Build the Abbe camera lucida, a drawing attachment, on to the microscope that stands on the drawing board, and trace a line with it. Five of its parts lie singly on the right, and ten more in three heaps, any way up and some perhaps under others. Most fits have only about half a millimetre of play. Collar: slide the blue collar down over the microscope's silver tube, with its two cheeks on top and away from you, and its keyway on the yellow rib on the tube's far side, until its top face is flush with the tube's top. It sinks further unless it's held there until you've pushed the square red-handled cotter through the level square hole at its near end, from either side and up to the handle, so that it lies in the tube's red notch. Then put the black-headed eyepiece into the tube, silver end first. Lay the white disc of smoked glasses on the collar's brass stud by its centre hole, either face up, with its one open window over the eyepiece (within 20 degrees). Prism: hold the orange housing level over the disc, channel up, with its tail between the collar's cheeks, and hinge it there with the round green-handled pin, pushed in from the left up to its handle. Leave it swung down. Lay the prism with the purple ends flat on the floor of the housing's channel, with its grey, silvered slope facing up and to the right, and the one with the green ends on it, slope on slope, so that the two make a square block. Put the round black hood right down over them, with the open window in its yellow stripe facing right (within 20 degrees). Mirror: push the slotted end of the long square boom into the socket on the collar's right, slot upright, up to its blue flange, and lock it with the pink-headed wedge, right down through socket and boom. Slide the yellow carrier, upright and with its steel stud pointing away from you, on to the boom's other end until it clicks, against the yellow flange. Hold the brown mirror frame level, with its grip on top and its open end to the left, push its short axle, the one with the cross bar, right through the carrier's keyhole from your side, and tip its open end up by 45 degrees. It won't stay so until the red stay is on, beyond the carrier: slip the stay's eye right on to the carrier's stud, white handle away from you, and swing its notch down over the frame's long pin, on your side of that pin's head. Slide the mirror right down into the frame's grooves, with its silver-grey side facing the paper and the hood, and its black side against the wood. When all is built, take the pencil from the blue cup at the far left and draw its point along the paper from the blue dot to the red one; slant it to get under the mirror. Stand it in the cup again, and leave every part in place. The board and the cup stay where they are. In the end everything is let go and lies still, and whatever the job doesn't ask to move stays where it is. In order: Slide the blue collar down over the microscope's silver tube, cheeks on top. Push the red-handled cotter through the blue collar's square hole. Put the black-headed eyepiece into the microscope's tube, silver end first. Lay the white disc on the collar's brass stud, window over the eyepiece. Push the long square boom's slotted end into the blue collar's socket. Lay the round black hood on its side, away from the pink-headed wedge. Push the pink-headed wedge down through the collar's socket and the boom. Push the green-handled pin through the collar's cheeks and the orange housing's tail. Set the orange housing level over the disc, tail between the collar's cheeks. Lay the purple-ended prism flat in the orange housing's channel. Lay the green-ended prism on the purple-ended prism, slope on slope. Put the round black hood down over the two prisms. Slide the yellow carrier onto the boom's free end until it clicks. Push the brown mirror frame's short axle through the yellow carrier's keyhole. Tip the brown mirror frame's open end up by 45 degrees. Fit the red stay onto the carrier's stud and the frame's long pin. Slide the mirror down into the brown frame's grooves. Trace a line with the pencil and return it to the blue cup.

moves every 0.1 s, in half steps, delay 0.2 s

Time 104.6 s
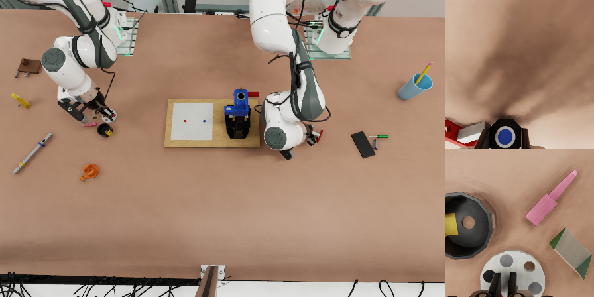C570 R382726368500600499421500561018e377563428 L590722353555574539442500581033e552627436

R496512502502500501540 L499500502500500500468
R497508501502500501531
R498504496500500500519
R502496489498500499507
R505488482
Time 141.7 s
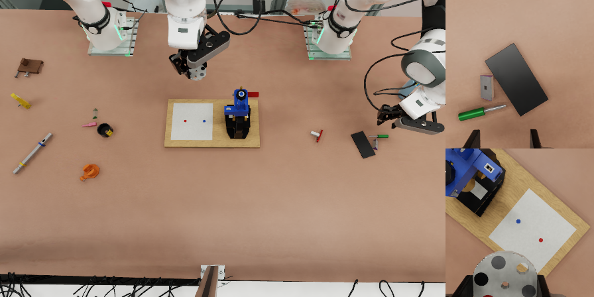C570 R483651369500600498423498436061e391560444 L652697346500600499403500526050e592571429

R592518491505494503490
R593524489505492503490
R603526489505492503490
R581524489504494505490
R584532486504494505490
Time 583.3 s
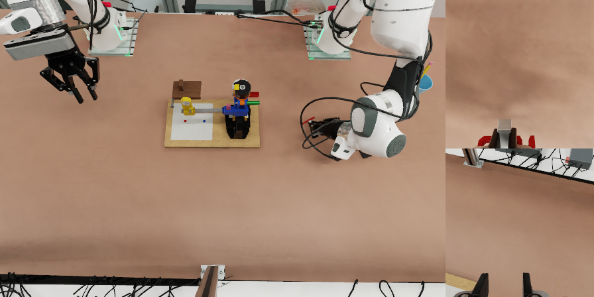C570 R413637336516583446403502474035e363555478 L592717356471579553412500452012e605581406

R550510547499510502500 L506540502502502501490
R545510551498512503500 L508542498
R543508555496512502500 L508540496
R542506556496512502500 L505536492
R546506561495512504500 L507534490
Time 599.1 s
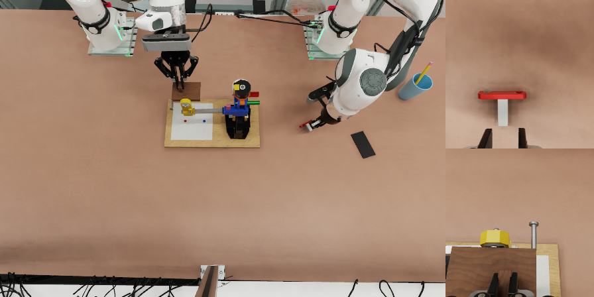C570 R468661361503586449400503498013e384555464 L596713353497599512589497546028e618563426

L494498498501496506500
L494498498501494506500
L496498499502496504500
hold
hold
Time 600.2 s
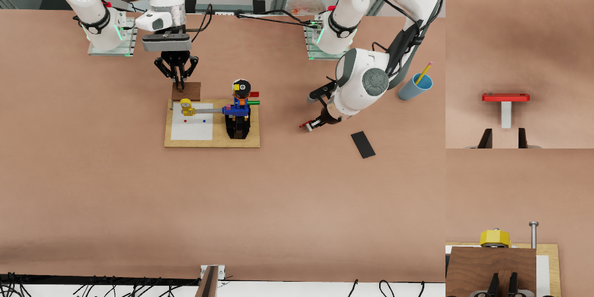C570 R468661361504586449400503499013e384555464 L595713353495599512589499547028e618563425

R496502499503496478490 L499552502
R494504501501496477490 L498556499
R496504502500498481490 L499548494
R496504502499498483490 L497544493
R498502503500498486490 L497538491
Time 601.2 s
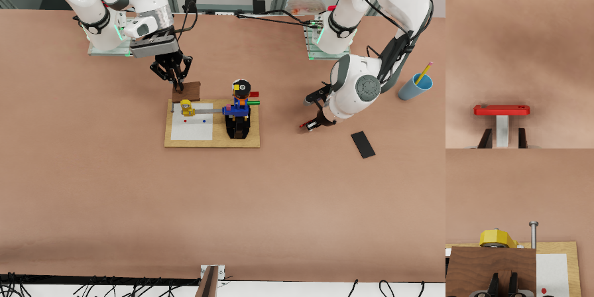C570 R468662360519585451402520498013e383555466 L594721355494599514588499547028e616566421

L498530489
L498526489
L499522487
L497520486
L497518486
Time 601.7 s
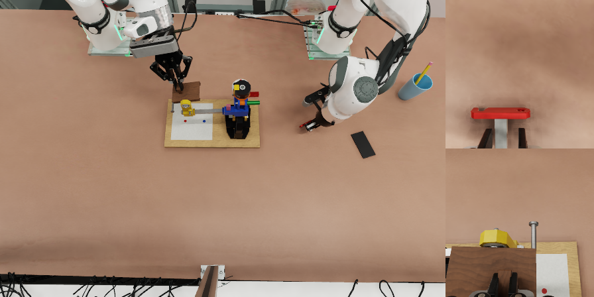C570 R468662360519585450402521497013e382555466 L594723356494599514588498547028e616567419

L498518489
L497514491
L499508494
L499502497
hold
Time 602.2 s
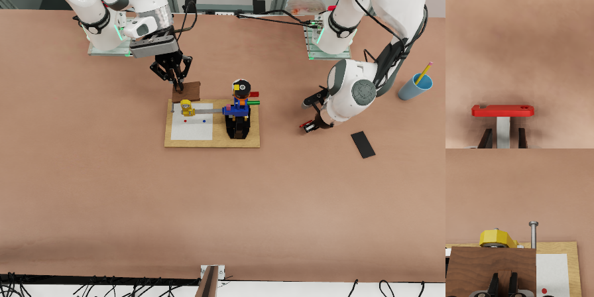C570 R468662360519585450402521497013e382555466 L594725354494599514588498547028e615569417

L500496500
L501496503
L501496503
L501496503
L501496503
L501496503
L501496503
L501496503
R497502501502498487490 L501496503502500501472
R497502498504498476490 L501496503502500501472
R497504498505496463490 L501496503502500501474
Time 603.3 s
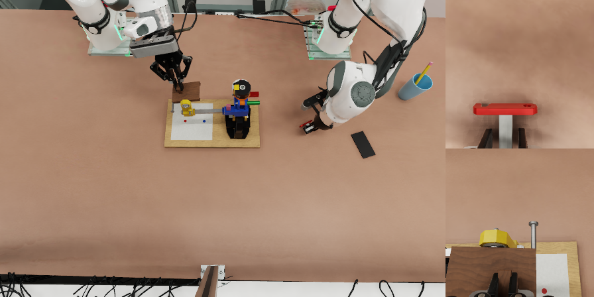C570 R468662360519585451402521498013e382555466 L593726354494599514589498547027e615569416

R495506497505498456490 L501496503502500501488
R501504498504498457490 L501496503500500500488
R499508497501500465490 L501496503500500500488
R504498498499500476490 L499496504
R504494498498500482490 L499498504
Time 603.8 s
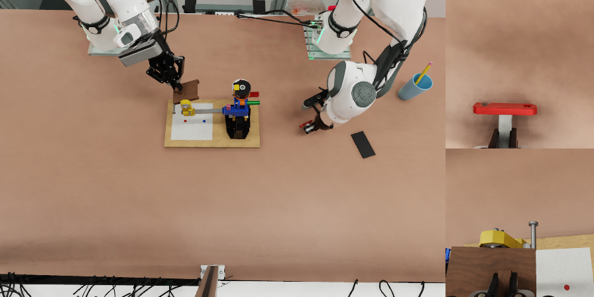C570 R467662360539580454410543499013e378554462 L594726354494599514589499547012e615569416

R504496498497500486490 L501498506
R501506498497500486490 L501500506
R499508497498500474490e440512413 L502500504
R501510498498502463490e421522381 L502500504
R500510500499502454490e408532363
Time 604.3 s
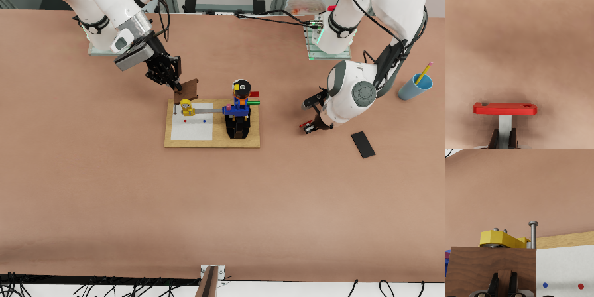C570 R467663360547575454415553499013e373554455 L593725354494599514589499546012e615569417

R500512500502502446490e399544345
R502510501502502449490e408542356
R501510503504502454490e419540372
R504512505506500461490e433536391
R504512505506500468490e447532413
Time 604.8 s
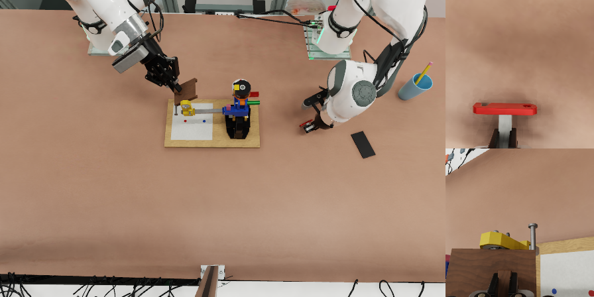C570 R466663359554569452420561497013e367556447 L594725354494599514589499546012e615569417

R504508505507500478490
R505504503508500488490
R505502503507498493490
R505500503506498494490
R505500503506498494490
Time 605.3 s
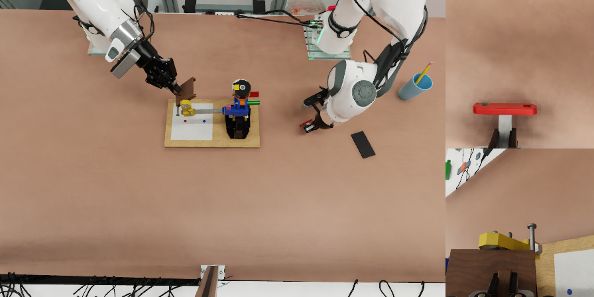C570 R466664359562561451429570498013e362559436 L594725354494599514589499546012e615569417

R505500503506498494490
R505500503505498496490
R505500503505498496490
R505500503
R505500503
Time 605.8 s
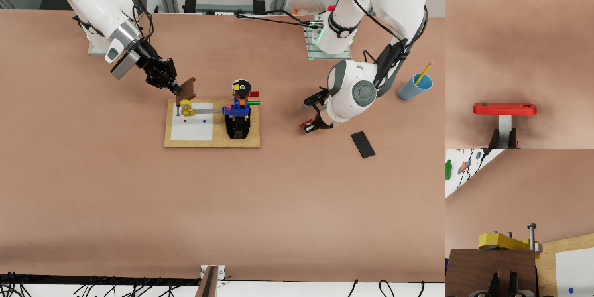C570 R466664359563561452430572499013e361559435 L594725354494599514589499546012e615569417

R505502503
R506502502
R506500502
R506500502
R504498501
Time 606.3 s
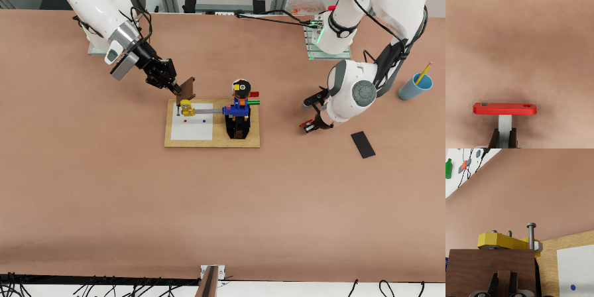C570 R466664359564561453431573501013e359560434 L594725354494599514589499546012e615569417

R504498501
R504498501 L501492498
R504498501 L501486498
R504498501 L498466499
R504498501 L499450502
R504498501 L488428507502502501490
R504498501 L481410511502502501490
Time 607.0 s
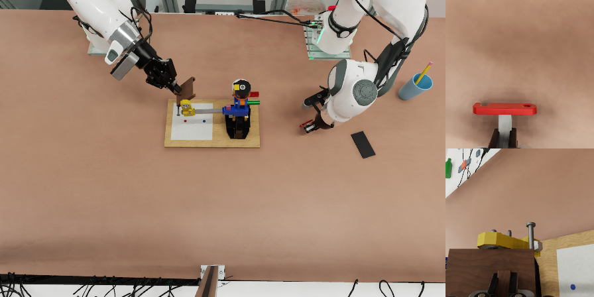C570 R466664359564561454431573501013e359560434 L593724353493599513589500546012e615568418

R504498501 L458398513499504504490
R504498501 L436394513497508508490
R504498501 L407400506496510509490
R504498501 L390408497497510512490
R504498501 L387428486497510512490
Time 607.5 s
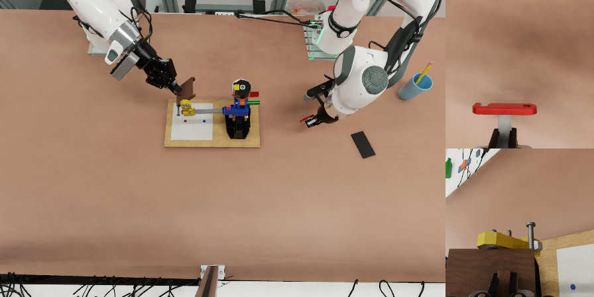C570 R466665359564561454431573501013e359560434 L588708352491599512590503544012e618562428

R504498501 L393442473500508512490
R504498501 L399454465501508510490
R504498501 L428472472503504507490
R504498501 L425476468502504508490
R504498501 L419480463503506509490
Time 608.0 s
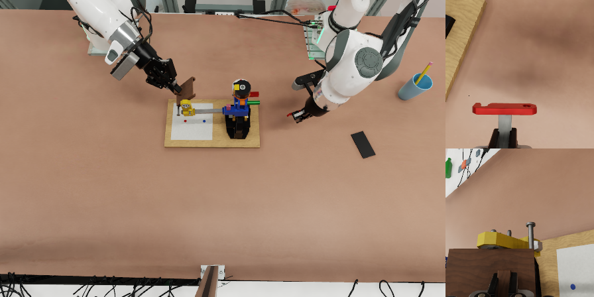C570 R466665359564561454431573501013e359560434 L571694350485598508592511537012e617560434

R504498501 L406478457502506511490
R504498501 L420488464504506508490
R504498501 L415488461504508508490
R504498501 L410488458503508509490
R504498501 L399484453502508511490
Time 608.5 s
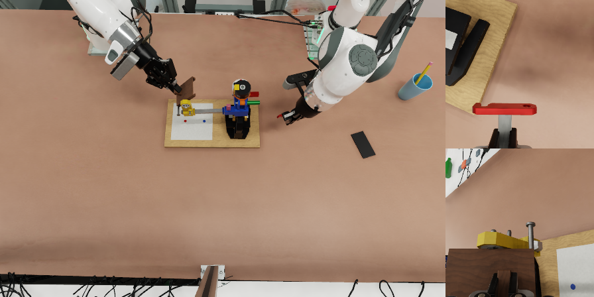C570 R466665359564561454431573501013e359560434 L560688345480598506592517534012e615560433

R503498499 L417490462502508508490
R503498499 L414492463502508508490
R503498499 L411490461503508509490
R503498499 L399486457502510511490e478534442
R503498499 L416490464503508509490e482532447
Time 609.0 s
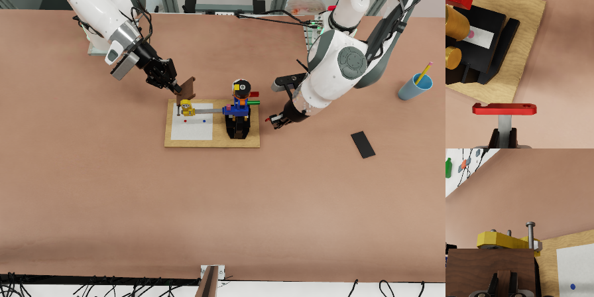C570 R466665359564561454431573501013e359560434 L547684339476597504593522531012e612563429

R503498499 L414492463503508509490
R503498499 L418492458504508508490
R503498499 L408488454502508508490
R503498499 L425494461503506507490
R503498499 L420496462503506507490
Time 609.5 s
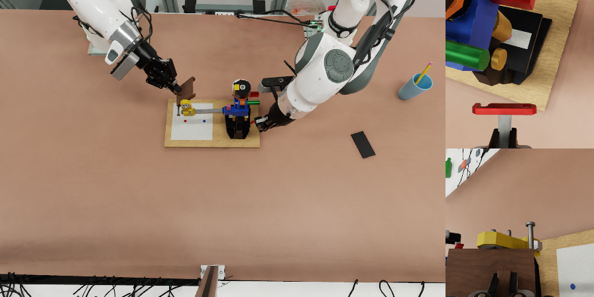C570 R466665359564561454431573501013e359560434 L534680334471596504593527525012e610566424

R503498499 L413496464503508507490
R503498499 L400492463502508508490
R503498499 L417496469501506506490
R503498499 L413498469501508506490
R503498499 L407498470501508506490
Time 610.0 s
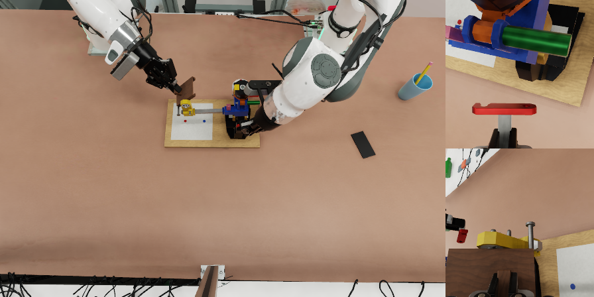C570 R466665359564561454431573501013e359560434 L521676329466594503592533521012e606570419

R503498499 L397494468500508507490
R503498499 L418500472502506504490
R503498499 L416502476502506504490
R503498499 L410504477499506504490
R503498499 L397500478498508506490
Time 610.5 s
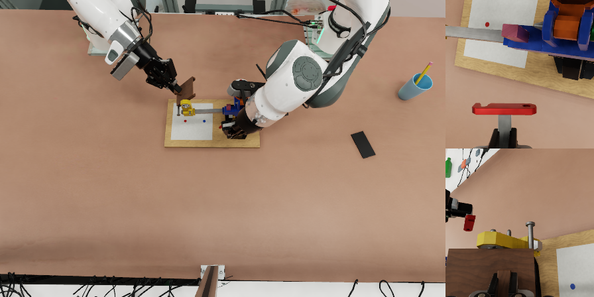C570 R466665359564561454431573501013e359560434 L507673326461592503591538517012e602575414

R503498499 L418504482501506503490
R503498499 L415506487499506504490
R503498499 L410506491499506504490
R503498499 L402504493499506504490
R503498499 L400504499498506506490
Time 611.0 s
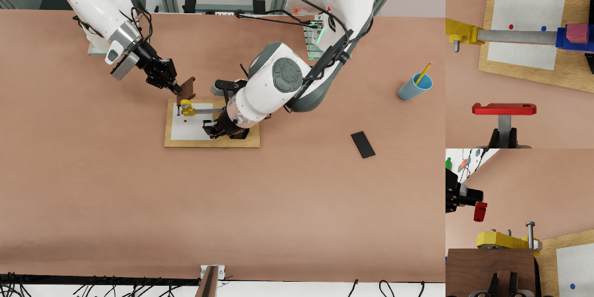C570 R466665359564561454431573501013e359560434 L493671325457590503590543512012e597580411

R503498499 L410508503499506504490
R503498499 L423512504499506504490
R503498499 L439512498
R503498499 L452512500
R503496499 L461512501499500502490
